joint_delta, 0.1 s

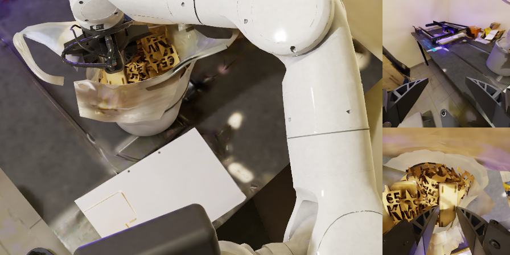R joints 17 -77 -36 -71 12 -36 64, 491 -47 224, 0 0 -100, 8 100 0, 35. L joints 116 -83 -126 -135 10 49 -55, 361 315 213, 80 -19 -57, -24 -97 -2, 90. Camera 0 -6 1106, 33 -14 -93, -35 -94 2

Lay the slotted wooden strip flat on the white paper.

R535514509486532488530487
